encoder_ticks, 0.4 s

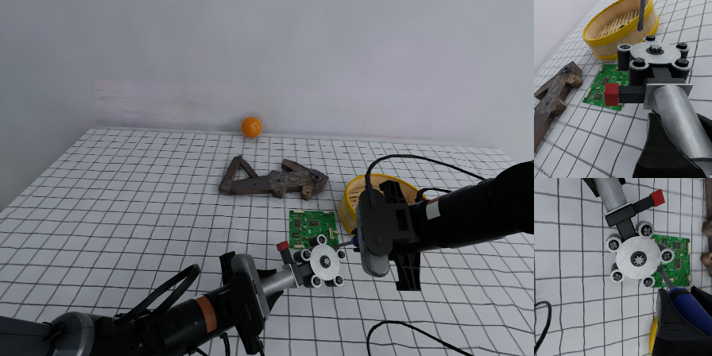R joints 27 69 -55 12 55 -70, 243 -133 181, 37 33 -87, 92 -1 38, 20. L joints -56 90 -19 -6 -43 32, 210 5 90, 55 -73 -41, -82 -36 -45, 29. Camera 23 30 512, 74 -2 -68, 1 -100 4
2355,2831,1418,2186,2676,1256,20,1410,3073,1827,1981,1555,2417,29

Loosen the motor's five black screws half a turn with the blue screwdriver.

2343,2885,1380,2231,2635,1863,0,1410,3073,1827,1981,1555,2417,0
